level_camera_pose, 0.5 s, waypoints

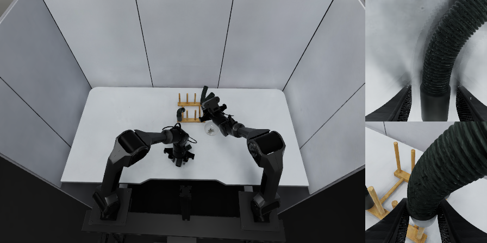R 98 908 657, -41 44 80, 87 -8 49, 28. L -35 1043 428, -3 99 -11, 97 0 -23, 46. Camera 1059, -2 85 53, 100 2 0
R525727414459544580587492549028 L491761357497599489597500477046

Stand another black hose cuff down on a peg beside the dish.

R524737415460550577586492550017
